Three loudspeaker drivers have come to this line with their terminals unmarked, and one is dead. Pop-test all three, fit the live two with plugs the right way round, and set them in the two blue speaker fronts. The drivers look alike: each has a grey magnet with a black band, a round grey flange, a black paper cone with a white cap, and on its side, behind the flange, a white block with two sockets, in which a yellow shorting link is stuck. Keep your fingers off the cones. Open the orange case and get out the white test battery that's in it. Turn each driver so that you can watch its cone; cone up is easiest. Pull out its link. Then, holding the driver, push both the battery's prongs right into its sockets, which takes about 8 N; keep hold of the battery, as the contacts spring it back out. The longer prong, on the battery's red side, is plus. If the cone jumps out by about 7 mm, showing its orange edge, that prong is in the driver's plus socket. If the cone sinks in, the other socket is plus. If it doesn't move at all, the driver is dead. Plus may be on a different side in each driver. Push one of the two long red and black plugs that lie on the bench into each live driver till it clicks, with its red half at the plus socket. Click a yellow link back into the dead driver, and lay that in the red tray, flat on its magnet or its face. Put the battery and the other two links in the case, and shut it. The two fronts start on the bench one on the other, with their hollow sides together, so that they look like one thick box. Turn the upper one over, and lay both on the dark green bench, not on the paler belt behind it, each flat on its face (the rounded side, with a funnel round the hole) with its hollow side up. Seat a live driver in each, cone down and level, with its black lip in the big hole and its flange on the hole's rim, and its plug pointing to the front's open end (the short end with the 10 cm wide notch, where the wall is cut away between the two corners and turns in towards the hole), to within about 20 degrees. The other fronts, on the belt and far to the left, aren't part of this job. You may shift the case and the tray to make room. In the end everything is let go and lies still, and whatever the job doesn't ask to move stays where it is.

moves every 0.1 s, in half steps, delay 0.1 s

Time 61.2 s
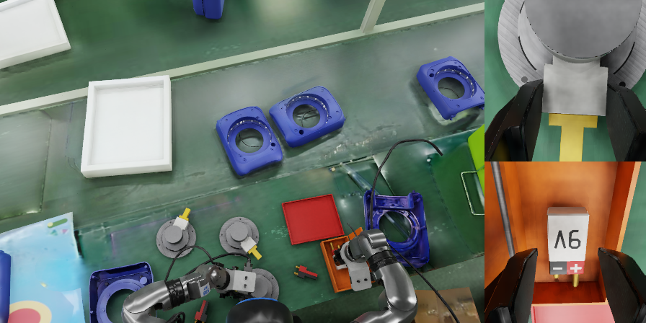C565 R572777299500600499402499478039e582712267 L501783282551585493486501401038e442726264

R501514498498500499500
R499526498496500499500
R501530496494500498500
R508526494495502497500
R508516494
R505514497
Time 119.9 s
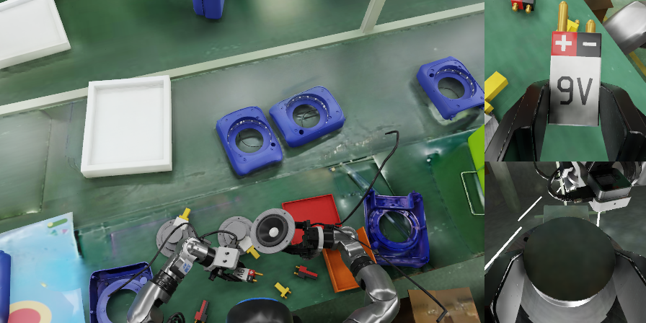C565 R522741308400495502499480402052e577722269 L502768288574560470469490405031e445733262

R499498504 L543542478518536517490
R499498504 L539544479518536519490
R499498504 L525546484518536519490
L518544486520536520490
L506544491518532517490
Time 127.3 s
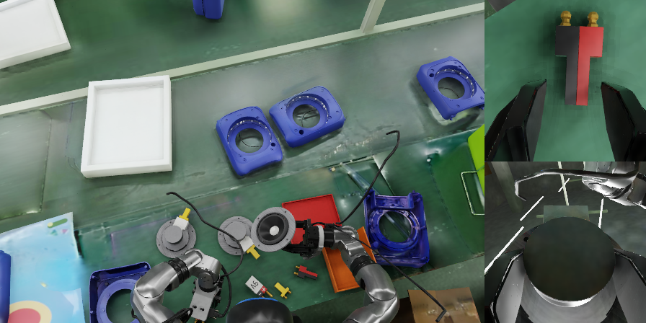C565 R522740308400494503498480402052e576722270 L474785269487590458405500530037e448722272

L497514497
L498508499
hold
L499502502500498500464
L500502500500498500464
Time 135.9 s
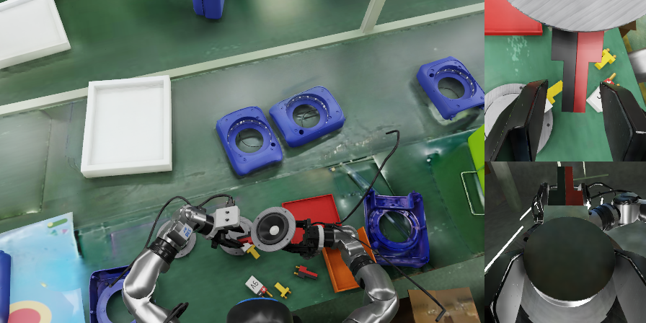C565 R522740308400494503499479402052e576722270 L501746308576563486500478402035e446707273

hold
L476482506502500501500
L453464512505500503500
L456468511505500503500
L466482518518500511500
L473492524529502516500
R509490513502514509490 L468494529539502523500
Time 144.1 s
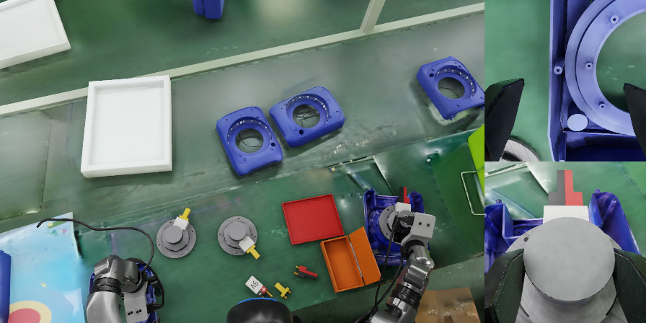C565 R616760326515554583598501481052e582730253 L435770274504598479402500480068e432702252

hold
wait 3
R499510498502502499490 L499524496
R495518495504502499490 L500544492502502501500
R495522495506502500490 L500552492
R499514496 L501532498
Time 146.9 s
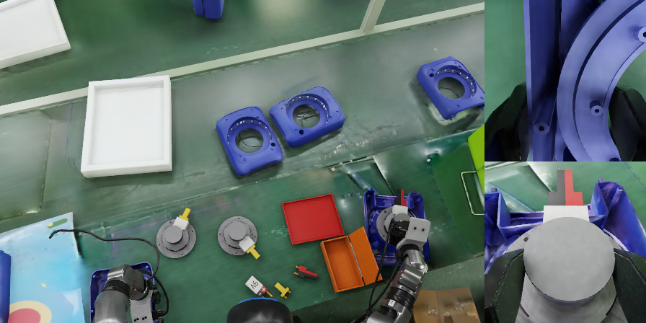C565 R615766326517551585598500481052e580733252 L435785271503598480402500482043e433707254

hold
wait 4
R500500500500500500517
R500500500500500500517
R500500500500500500514
hold
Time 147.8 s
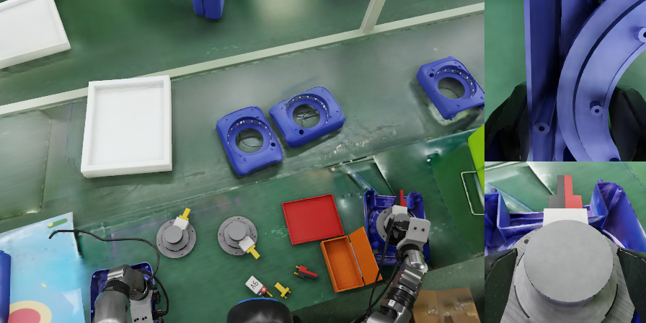C565 R615766326517550585598500481066e580733252 L435785271503598480402500482043e433707254

hold
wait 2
R495480474
R489458449
R467442446
R447438459506498502500
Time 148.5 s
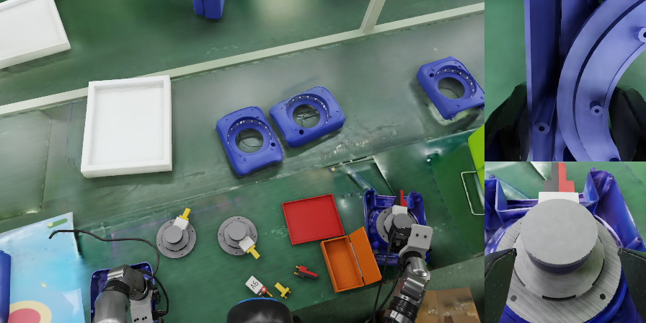C565 R614762318518553583598498480067e580734244 L435785271503598480402500482043e433707254

R443444464506500502500
R434460474
R426472483
R419482485502498501500
R444488485
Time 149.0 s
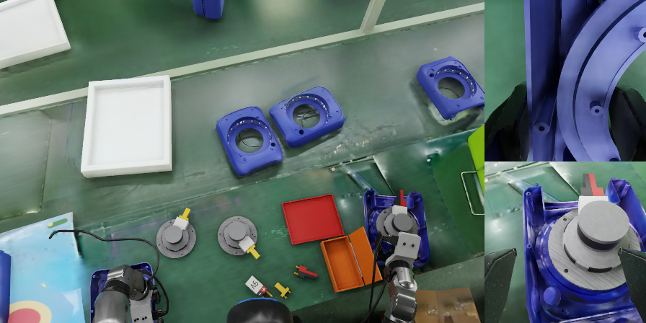C565 R599754313517550585598499481067e578737235 L435785271503598480402500482043e433707254

R443494487494492498495
R435500489490486499495
R416504488486480498500
R436504491490484499500
R436506491490486499500
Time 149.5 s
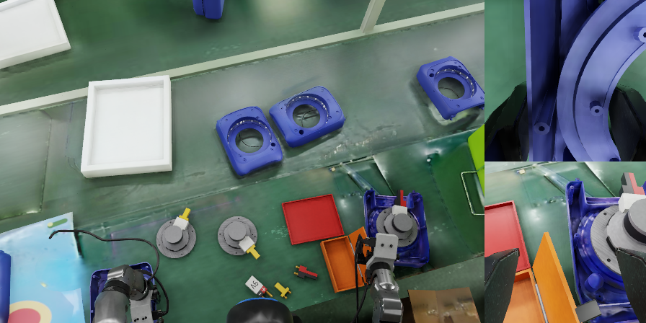C565 R586753311511554584599496490063e576740235 L435785271503598480402500482043e433707254

R428510491488486499500
R414510490488482499500
R437510489490486499500
R437512489488486499494
R428512491488484499494e487508527
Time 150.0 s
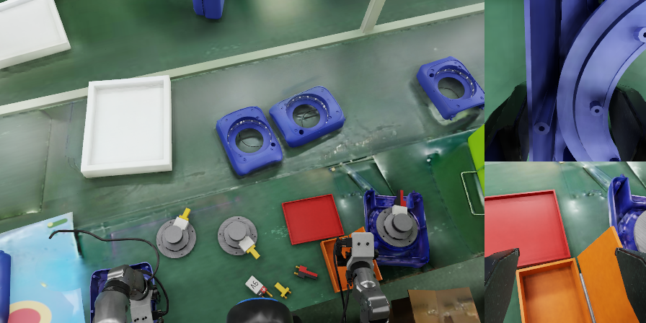C565 R571753311503559581600494501060e572742240 L435785271503598480402500482043e433707254

R411514491486480498500e476512537
R432514490487484501500
R432514492487484501500
R426518491486482498500
R407520490485478500500
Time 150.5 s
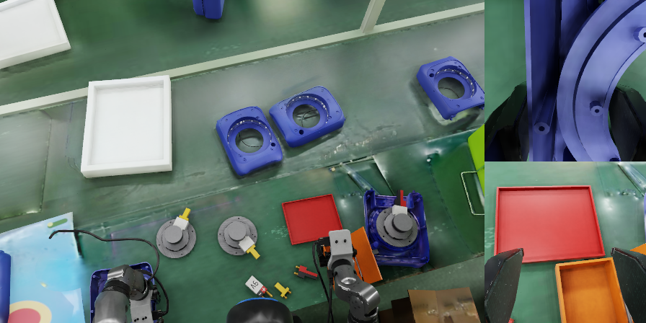C565 R557753311496564577599492512058e568744248 L435785271503598480402500482043e433707254

R428518489487482503500
R428518491487482501495
R423518494487482501495e504488524
R408518494485478500500e503486534
R430518492487484503500
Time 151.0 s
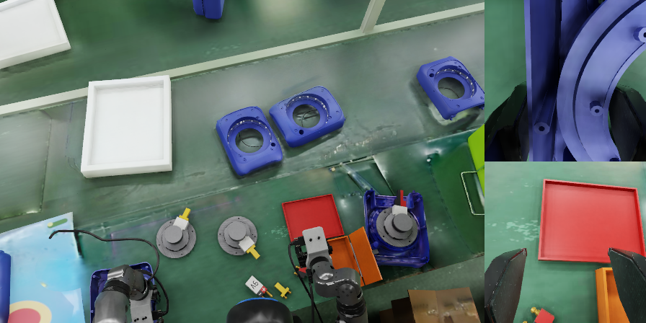C565 R543755310489568572597491524053e566744254 L435785271503598480402500482043e433707254

R426522491485484502500
R423522492485482500500
R411524493484478500500e484484545
R436522491485484500500e500480533
R436526491485482500500
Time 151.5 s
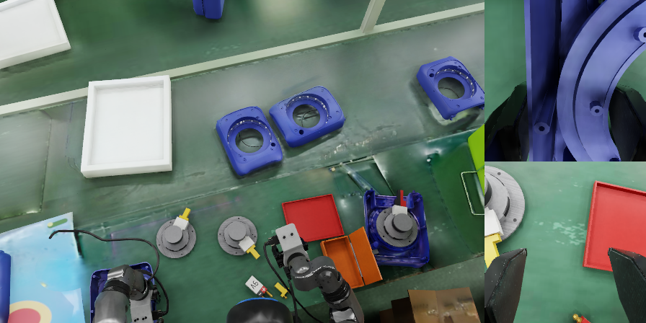C565 R528758311481574565593491537053e563741262 L435785271503598480402500482043e433707254

R422528492483478502500
R419528495482474497500
R433534497483474495500e465486538
R446536494483474495500
R455532497485478496500
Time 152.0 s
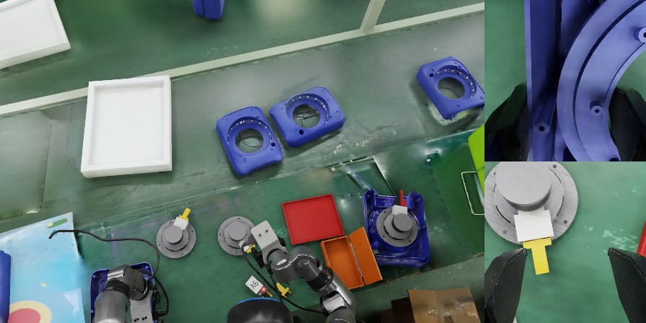C565 R513763310472581551584496553053e558738270 L435785271503598480402500482043e433707254

R464524497488484497500
R476522496492488498500
R485522496494490498500
R488518499496490499500
R489516501496492499500
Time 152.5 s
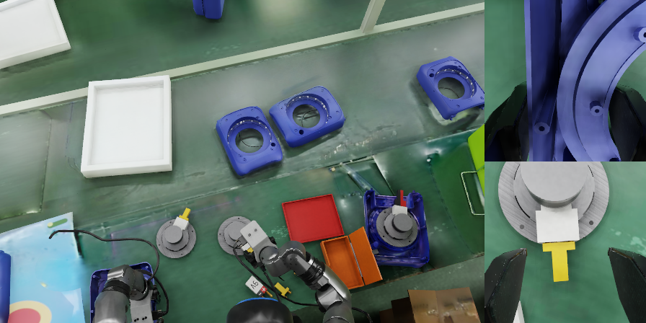C565 R508770309469586541578498563053e555736273 L435785271503598480402500482043e433707254

R489514501496492501500
R490516499496492501500e506488510
R490514499498492501500e504488509
R488508499
R488502499
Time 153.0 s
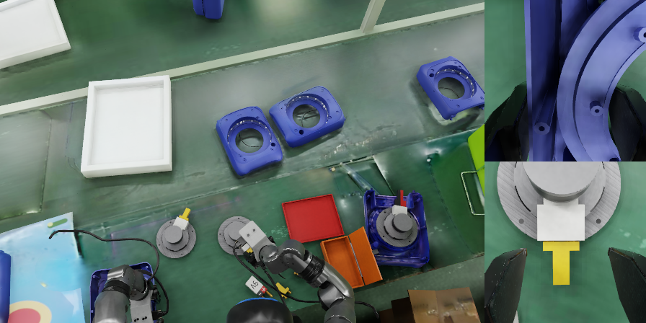C565 R507773309467587537575500567053e556735274 L435785271503598480402500482043e433707254

R491496502
R491496502
R491496502
R493494502
R493496502
R494496500
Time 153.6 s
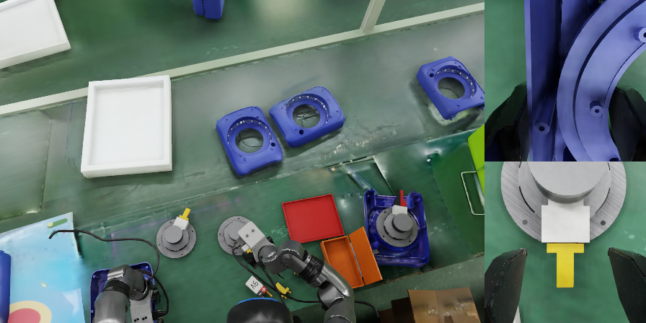C565 R506773309467587537574500567053e556735274 L435785271503598480402500482043e433707254

hold
hold
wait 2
R494514507
R491528512504502501500
R492534516
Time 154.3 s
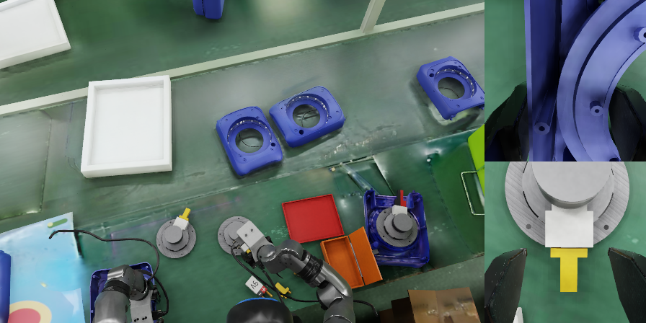C565 R505774310466586538575500567053e555735274 L435785271503598480402500482043e433707254

R497524510
R498522506
R494518507
R496520507
R498514506
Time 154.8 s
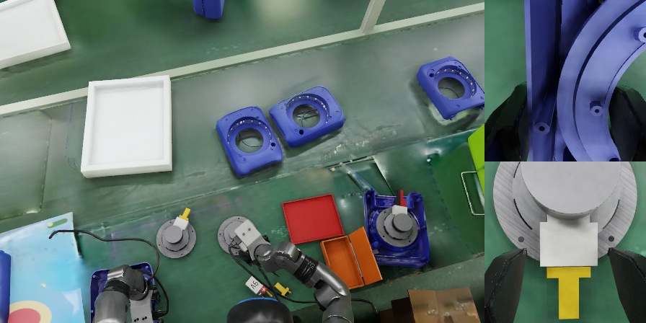C565 R504779312466586539575500566053e554735274 L435785271503598480402500482043e433707254

R498514506
R495514505
R494516507
R497512505
R499508502
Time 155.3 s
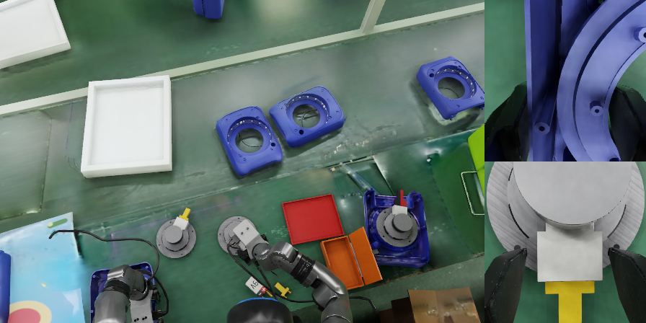C565 R503782313466586539575500566053e552735274 L435785271503598480402500482043e433707254

R500504500
R500502500502500501460
R501502498500500500460
R501502498500498500462
R501502498500498500463
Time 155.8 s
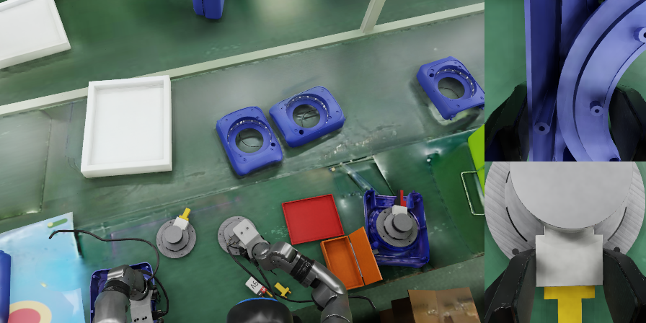C565 R503782313466586539575500566038e552735275 L435785271503598480402500482043e433707254

R501502498500500500463
R502502499500500500463
hold
hold
hold
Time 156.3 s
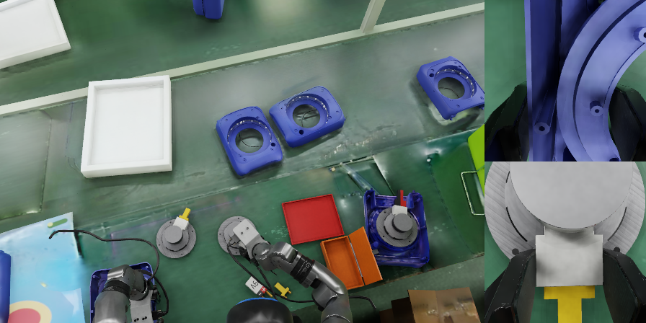C565 R503782313466585539575500566038e552735275 L435785271503598480402500482043e432707254

hold
R501462504504498501490 L503468503501498498490
R501422511508496502490 L504436507503496497490
R508404525515492506490 L515438523508490492490
R511406536520488509490 L526460536513484489490
R522418541523486508490 L531474541516480486490
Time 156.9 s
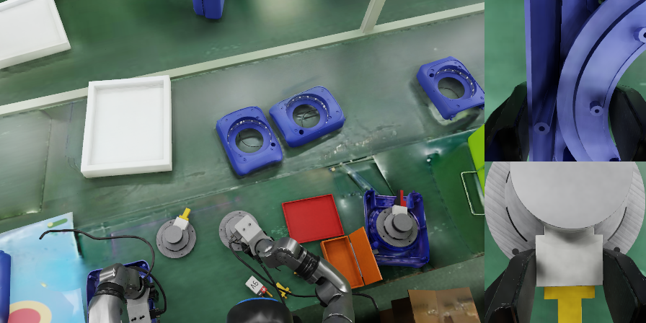C565 R506770317465582544573494569038e556732276 L437776272509598482403505476043e432703251

R509440529516488508490 L519478538515484491490
R517442531517488507490 L517476544517484490490
R527440540521486508490 L522470549518482488490
R543430551528484505490 L527464555520478487490
R520446534521486506490 L520474542515482491490
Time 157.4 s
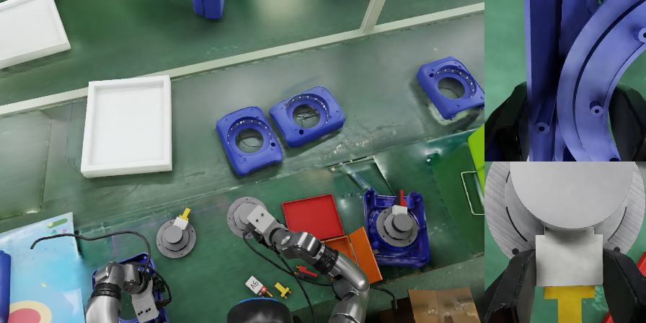C565 R514760323458576549565488575038e565724277 L442771279520598492408516464043e432702250

R527444532524480504490 L526464552518478488490
R540436535529474501490 L534452567521472483490
R552432537536472497490 L542440577525466478490
R532440521534468497490 L540438577525466478490
R515454512527474499490 L530450560519474484490
